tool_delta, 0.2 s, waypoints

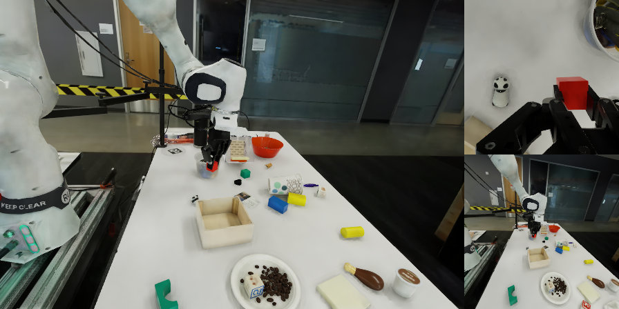R -36 357 712, -13 99 11, 58 -2 82, 28. Camera 463, 4 40 91, 100 -9 0

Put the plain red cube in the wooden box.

R475460475506499474472
